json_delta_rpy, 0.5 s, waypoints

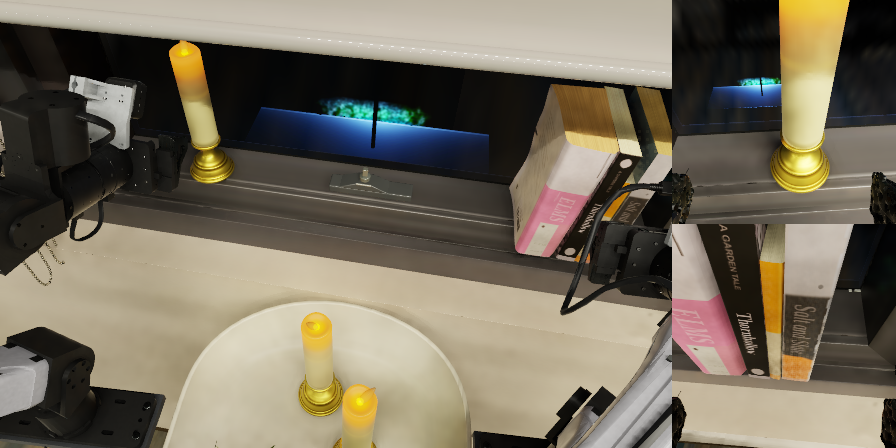R 192 -354 229, 83 1 -55, -1 -100 -4, 94. L 289 250 242, 93 -12 -35, -13 -99 -2, 88. Camera -217 -57 683, 66 8 -75, 12 -99 0

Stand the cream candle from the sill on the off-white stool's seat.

{"left": {"position": {"x": 23.7, "y": -6.2, "z": 18.4}, "rotation": {"roll": -1.8, "pitch": -5.1, "yaw": 0.8}}}
